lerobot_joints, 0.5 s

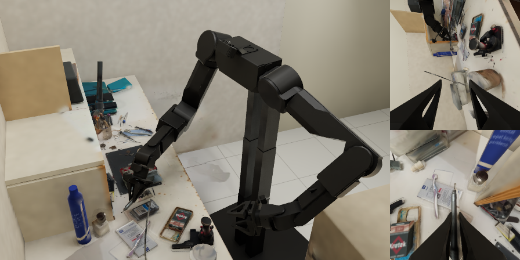R joints -22 9 37 -76 -21 -2 48, 609 -34 115, 55 34 -76, 50 -87 -2, 14. L joints -17 -73 -36 95 -42 30 21, 392 333 215, 60 -72 -34, -21 26 -94, 54. Torso joints 0. Base. Camera 1021 1110 1261, -43 -70 -56, -85 52 0
{"right_j1.pos": -21.9, "right_j2.pos": 9.3, "right_j3.pos": 37.0, "right_j4.pos": -75.6, "right_j5.pos": -21.4, "right_j6.pos": -2.3, "right_j7.pos": 48.4, "right_grip.pos": 14, "left_j1.pos": -16.8, "left_j2.pos": -72.9, "left_j3.pos": -36.0, "left_j4.pos": 94.6, "left_j5.pos": -41.7, "left_j6.pos": 30.4, "left_j7.pos": 21.5, "left_grip.pos": 54, "t1.pos": 0.0, "forward.pos": 0.0, "left.pos": 0.0, "turn_left.pos": 0.0}

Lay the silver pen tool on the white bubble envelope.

{"right_j1.pos": -27.5, "right_j2.pos": 3.3, "right_j3.pos": 39.4, "right_j4.pos": -60.5, "right_j5.pos": -20.4, "right_j6.pos": 0.5, "right_j7.pos": 40.4, "right_grip.pos": 0, "left_j1.pos": -16.8, "left_j2.pos": -72.9, "left_j3.pos": -36.0, "left_j4.pos": 94.6, "left_j5.pos": -41.7, "left_j6.pos": 30.4, "left_j7.pos": 21.5, "left_grip.pos": 54, "t1.pos": 0.0, "forward.pos": 0.0, "left.pos": 0.0, "turn_left.pos": 0.1}
